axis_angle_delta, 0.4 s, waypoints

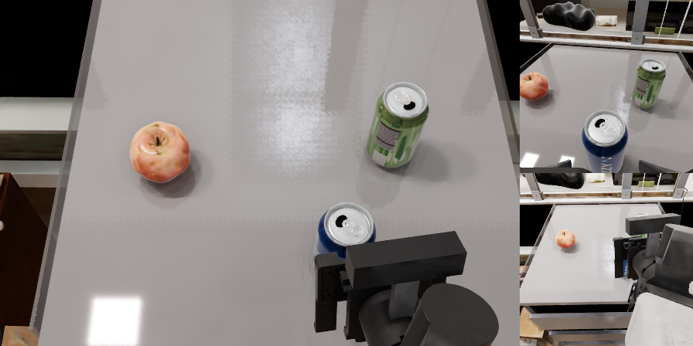R 403 -98 121, 92 15 -36, 16 -99 0, 74. Camera 150 6 756, 50 1 -86, 1 -100 0

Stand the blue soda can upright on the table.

done
